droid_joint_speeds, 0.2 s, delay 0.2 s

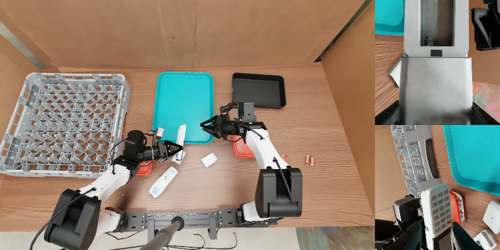R joints 1 96 60 -28 -63 37, 354 -105 166, 23 88 -41, -22 -37 -90, 22. L joints -20 85 31 20 53 -57, 268 7 137, 18 -92 -34, 0 -34 94, 53. Camera 54 -33 945, 37 0 -93, -4 -100 -1

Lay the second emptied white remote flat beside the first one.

[-0.06, 0.09, 0.41, -0.79, 0.58, -0.52, 0.77, -0.28, -0.22, 0.14, -0.80, -0.48, 0.62, 0.87]
